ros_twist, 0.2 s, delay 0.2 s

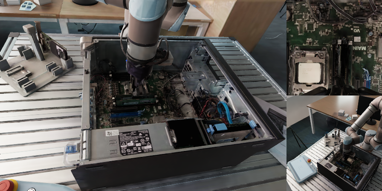R 393 -66 55, 0 1 -100, 100 0 0, 2. Camera 766 -171 493, -63 22 -75, 19 97 13

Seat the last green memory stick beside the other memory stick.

twist: {linear: {x: 0.000, y: 0.000, z: 0.000}, angular: {x: 0.00, y: 0.00, z: 0.00}}
gripper: {position: 0.000}
